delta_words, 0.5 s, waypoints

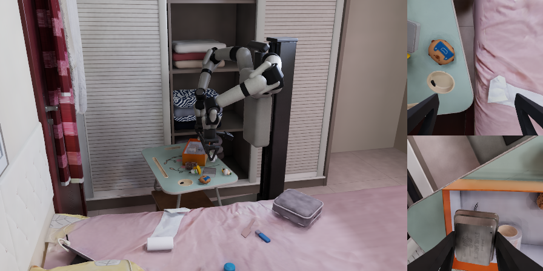R -7 746 2032, 8 99 12, -13 13 -98, 40. L 27 668 1565, -1 100 0, 21 0 -98, 79. Camera 851, 0 34 94, 100 0 0

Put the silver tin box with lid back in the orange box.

R right 7 down 30 tipaway 0 close 40 L right 0 tipaway 0 open 1
